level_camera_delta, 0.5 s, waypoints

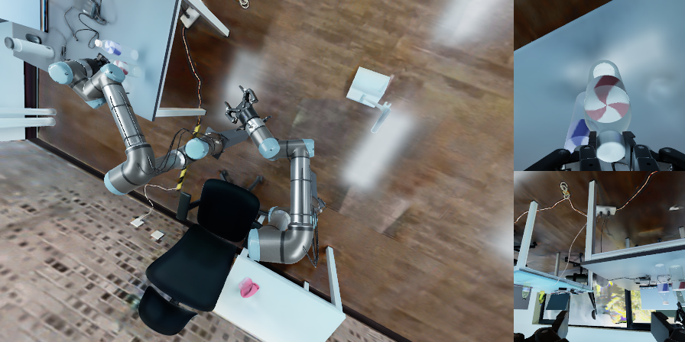R -336 880 74, -62 38 69, -74 0 -67, 88. L -1045 927 238, -29 91 30, -73 0 -69, 31. Camera 1954, -24 93 -27, 97 25 0

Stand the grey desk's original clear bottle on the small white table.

R500500500500500500499 L678462574501540500469
